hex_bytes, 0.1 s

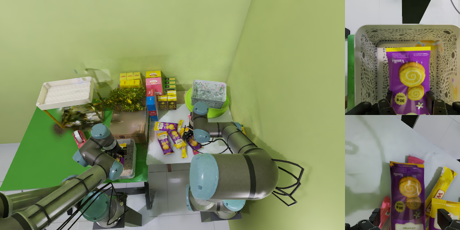R 96 1024 523, -10 100 0, -82 -8 -56, 87. L -345 1014 397, 0 100 0, -100 0 -5, 53. Camera 1098, -2 83 56, 100 2 0

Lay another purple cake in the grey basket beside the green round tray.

8027FD82880080080000E801806844800800800664
